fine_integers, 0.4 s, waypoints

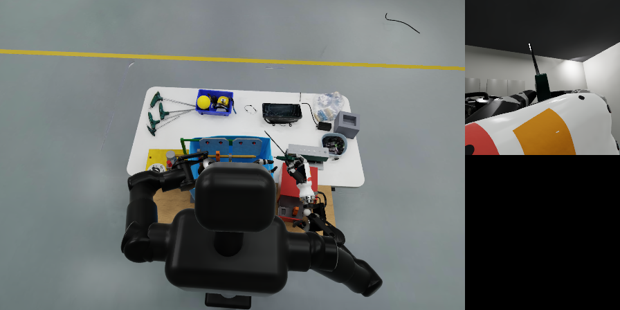R 365 -201 354, 36 66 66, 90 -42 -7, 14, tips -40 131 183, -44 170 202, -47 126 145, -65 132 133, -87 137 128. L 348 -153 329, 43 -80 41, -8 -49 -87, 32, tips 36 104 197, 39 171 208, 41 119 149, 61 124 139, 84 127 136. Camera -169 -10 1284, 50 2 -87, 6 -100 2
36482,-20052,35399,-8764,-4642,-18420,1447,-4019,13123,18306,-4429,16995,20216,-4654,12571,14500,-6498,13166,13280,-8735,13677,12833,34770,-15303,32868,-6350,14978,-25021,3194,3606,10408,19656,3862,17120,20844,4122,11916,14924,6140,12395,13936,8420,12690,13645

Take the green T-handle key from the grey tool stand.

35540,-19284,35288,-8363,-3397,-18537,0,-4022,13085,18322,-4427,17014,20219,-4653,12571,14498,-6498,13166,13280,-8740,13677,12842,34762,-15317,32864,-6348,14977,-25013,3800,3607,10418,19656,3867,17031,20842,4122,11916,14924,6140,12395,13936,8421,12690,13647
